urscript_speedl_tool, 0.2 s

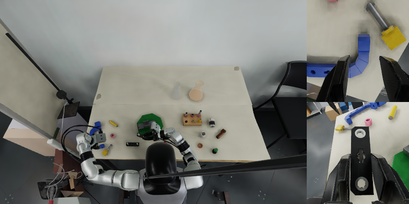R -79 962 356, -96 29 -1, 10 34 93, 24. L -367 991 318, 15 99 8, 29 4 -96, 37. Camera 1053, -2 85 53, 100 3 0

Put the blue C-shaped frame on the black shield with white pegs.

speedl(in_tool([0.000, 0.000, 0.000, 0.00, 0.00, 0.00]), a=5) # right
rq_move(255) # right
speedl(in_tool([-0.029, -0.006, -0.005, -0.11, -0.09, -0.05]), a=5) # left
rq_move(138) # left
